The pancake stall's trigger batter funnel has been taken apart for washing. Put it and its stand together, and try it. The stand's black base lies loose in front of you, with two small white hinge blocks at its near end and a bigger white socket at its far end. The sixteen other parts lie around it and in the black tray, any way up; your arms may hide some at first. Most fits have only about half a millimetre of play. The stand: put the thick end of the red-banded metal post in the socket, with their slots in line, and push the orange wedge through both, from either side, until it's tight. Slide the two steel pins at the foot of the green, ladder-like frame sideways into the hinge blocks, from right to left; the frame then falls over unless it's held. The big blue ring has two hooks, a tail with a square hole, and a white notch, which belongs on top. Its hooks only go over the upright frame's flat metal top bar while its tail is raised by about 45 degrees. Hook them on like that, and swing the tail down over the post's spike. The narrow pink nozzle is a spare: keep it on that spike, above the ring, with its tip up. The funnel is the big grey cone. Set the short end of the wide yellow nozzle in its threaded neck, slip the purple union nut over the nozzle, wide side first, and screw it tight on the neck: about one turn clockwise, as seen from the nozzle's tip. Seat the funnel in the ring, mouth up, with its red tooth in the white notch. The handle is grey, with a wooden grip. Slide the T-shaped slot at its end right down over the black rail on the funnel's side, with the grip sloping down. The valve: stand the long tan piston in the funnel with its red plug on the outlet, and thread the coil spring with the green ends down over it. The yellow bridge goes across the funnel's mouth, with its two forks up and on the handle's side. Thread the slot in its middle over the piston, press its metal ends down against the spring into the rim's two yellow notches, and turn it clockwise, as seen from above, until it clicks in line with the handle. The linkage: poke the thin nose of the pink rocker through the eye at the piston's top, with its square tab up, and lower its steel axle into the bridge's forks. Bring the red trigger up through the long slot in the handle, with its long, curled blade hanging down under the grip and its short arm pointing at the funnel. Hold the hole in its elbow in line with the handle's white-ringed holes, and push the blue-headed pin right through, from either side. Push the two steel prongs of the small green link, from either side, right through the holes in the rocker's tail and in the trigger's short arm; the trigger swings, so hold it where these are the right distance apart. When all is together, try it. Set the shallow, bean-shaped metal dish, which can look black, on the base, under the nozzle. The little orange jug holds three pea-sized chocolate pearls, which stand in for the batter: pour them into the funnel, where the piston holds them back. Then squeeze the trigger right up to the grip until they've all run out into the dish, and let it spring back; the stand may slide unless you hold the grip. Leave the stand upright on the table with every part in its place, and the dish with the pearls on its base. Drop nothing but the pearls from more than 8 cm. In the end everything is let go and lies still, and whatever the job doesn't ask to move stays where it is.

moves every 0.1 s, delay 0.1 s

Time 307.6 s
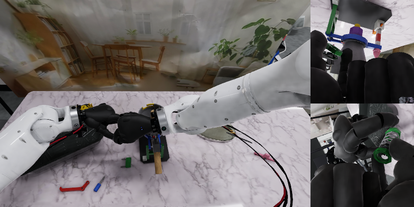C548 R474623328461585534591533523023e566535293 L466630336558570458560497580033e394598250

L484468511
L492482506
L497494503
hold
